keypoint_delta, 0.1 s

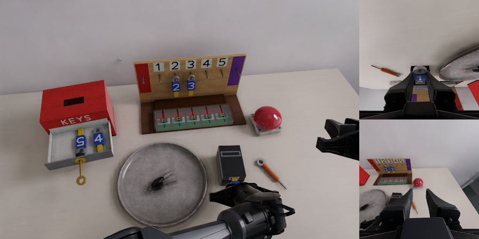R 315 390 288, -6 50 86, 100 1 7, 32. L 153 645 256, -2 85 53, -100 -1 -3, 28. Camera 698, 0 79 61, 100 0 0

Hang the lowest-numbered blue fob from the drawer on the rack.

R500500500495500500504500501 L499500507528500501473500499
